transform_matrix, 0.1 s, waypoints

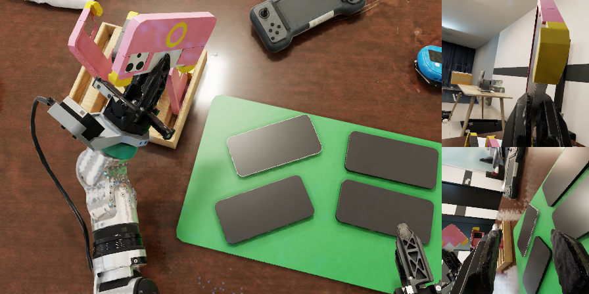R 240 -196 110, 93 29 -20, -13 -26 -96, 46. L 367 154 232, 72 -37 59, -50 -86 6, 7. Camera 120 25 705, 31 7 -95, 22 -98 0
right matrix: 0.336 -0.126 0.934 0.240 -0.919 -0.264 0.295 -0.196 0.209 -0.956 -0.204 0.110; gripper: 0.046
left matrix: -0.486 -0.501 0.716 0.367 0.340 -0.863 -0.373 0.154 0.805 0.062 0.590 0.232; gripper: 0.007

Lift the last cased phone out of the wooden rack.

right matrix: 0.385 -0.012 0.923 0.247 -0.888 -0.276 0.367 -0.176 0.250 -0.961 -0.117 0.131
left matrix: -0.203 -0.715 0.669 0.362 0.565 -0.644 -0.516 0.106 0.799 0.273 0.535 0.234; gripper: 0.000
